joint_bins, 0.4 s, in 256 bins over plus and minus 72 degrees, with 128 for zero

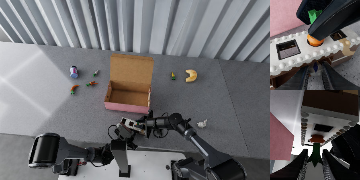R joints 23 73 -34 66 45 73, 191 -57 83, 19 76 -62, -98 16 -9, 21. L joints -84 95 -29 -62 -42 25, 166 -38 25, 68 -55 -48, -63 -78 1, 20. Camera -100 -31 834, 56 -1 -83, 3 -100 3

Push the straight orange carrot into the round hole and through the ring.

128 130 130 131 127 123 0 127 126 128 127 125 129 0
